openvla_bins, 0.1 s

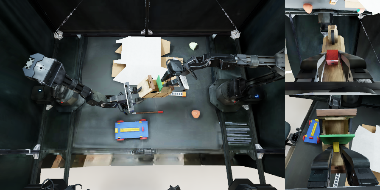R 92 -51 822, -76 39 52, -26 -92 31, 13. L 21 -6 898, 98 -18 13, -21 -93 29, 22. Camera 1022, 0 -30 -95

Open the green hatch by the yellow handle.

129 128 129 126 118 132 45 128 128 128 128 128 128 0
